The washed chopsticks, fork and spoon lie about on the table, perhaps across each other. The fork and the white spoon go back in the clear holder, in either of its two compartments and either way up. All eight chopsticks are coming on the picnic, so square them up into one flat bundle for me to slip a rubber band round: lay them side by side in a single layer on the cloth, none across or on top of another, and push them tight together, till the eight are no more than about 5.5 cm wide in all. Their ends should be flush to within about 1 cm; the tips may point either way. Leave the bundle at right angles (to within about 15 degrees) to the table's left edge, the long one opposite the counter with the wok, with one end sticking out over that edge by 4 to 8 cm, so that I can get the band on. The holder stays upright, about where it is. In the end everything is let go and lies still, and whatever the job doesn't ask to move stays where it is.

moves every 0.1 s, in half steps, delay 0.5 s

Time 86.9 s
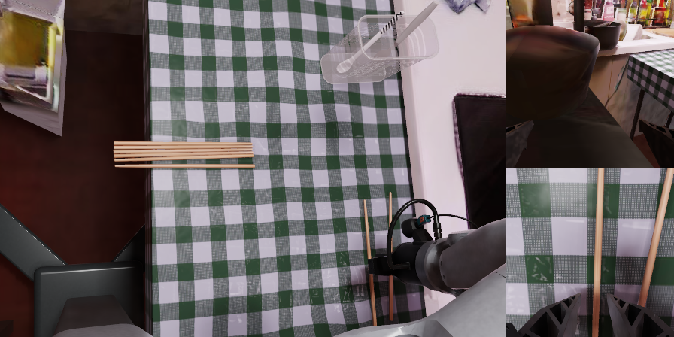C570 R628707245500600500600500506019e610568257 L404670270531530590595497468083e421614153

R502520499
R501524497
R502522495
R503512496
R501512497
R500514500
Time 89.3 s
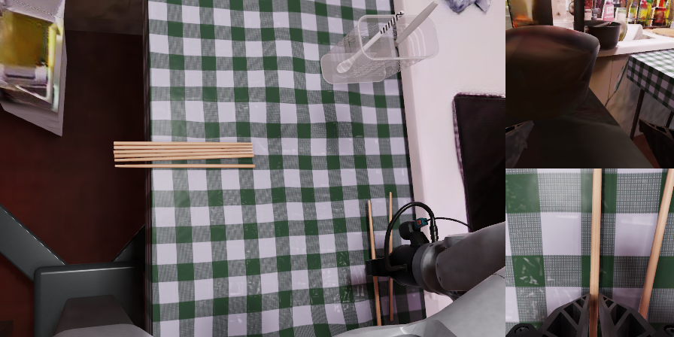C570 R629709245499600500600501506005e612571256 L404670270531530590595497468083e421614153

R493500508500496500496e496498505
R475500525499486503496e489496513
R447502549496474505496e478494523
R422502567494460506496e468490533
R398500580495446507496e458490541
R379500583492438506496e449490548
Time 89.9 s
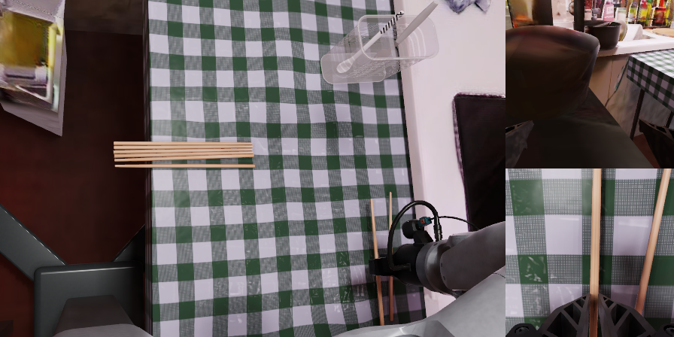C570 R629708246500600500600500507005e610569257 L404670270531530590595497468083e421614153

R363498583494428506496e439492551
R350496576496420505496e433494552
R341492563498418501496e427496550
R338490553503418501496e427500546
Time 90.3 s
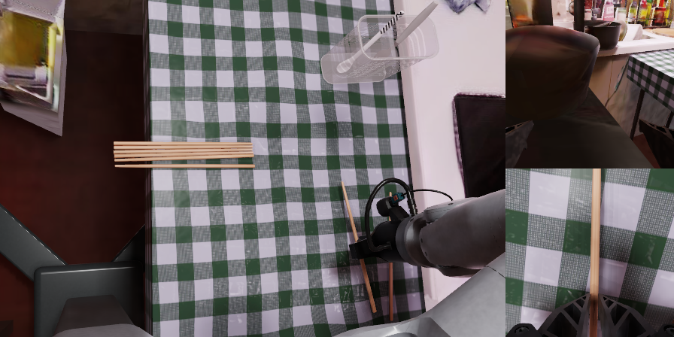C570 R614708258496600496594505533005e604567262 L404670270531530590595497468083e421614153

R337490540504420503496e427502541
R344490527506424503496e430506535
R356488516511432503496e436506530
R378488504509446504496e446506522
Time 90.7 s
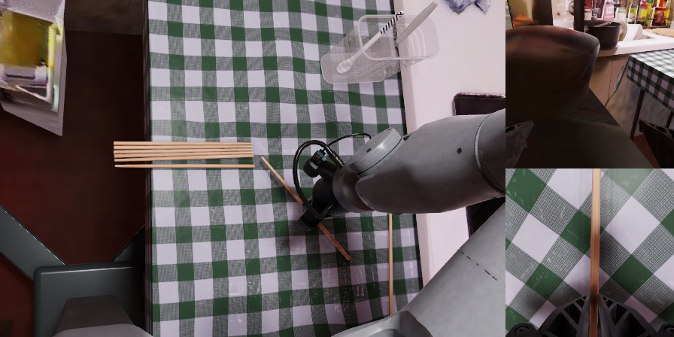C570 R586707273499600490563508577005e592566272 L404670270531530590595497468083e421614153

R406490498506458503496e458506516
R443494499505474502496e475504509
R476498497503490501495e488502504
R494500497
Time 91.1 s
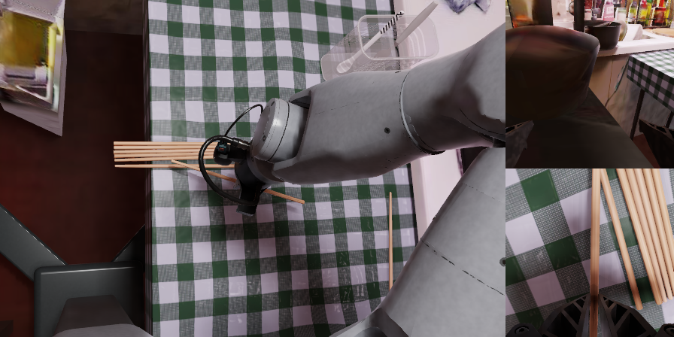C570 R555705281501600496515503599005e580566278 L404670270531530590595497468083e421614153

hold
hold
hold
hold
